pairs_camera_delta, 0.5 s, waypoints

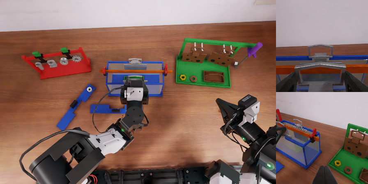R 261 32 569, -52 -70 49, 85 -50 18, 0. L -12 -45 688, 1 -91 40, 100 1 -1, 54. Camera 797, 0 -35 -94

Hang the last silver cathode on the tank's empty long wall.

R: position x=+0 y=+0 z=+0 rotation rx=+0.0 ry=+0.0 rz=+0.0 | L: position x=-4 y=+12 z=+31 rotation rx=-2.0 ry=-1.7 rz=-0.1 grip=-41
